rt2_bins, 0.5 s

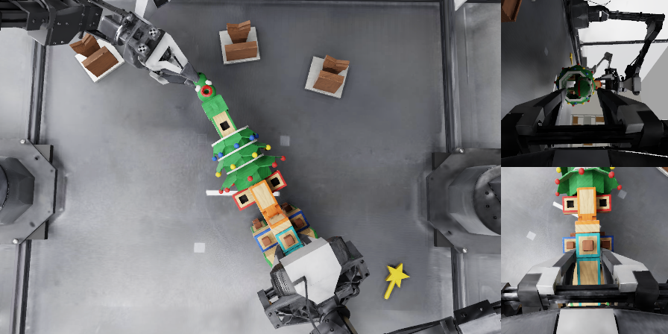R -78 -81 147, 51 29 -81, 50 -87 0, 31. L 198 86 120, -51 -86 -9, -8 -6 100, 46. Camera -7 -11 712, 9 -1 -100, 2 -100 1

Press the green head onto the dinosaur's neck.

0 128 128 128 128 128 128 255 127 126 128 128 128 128 68
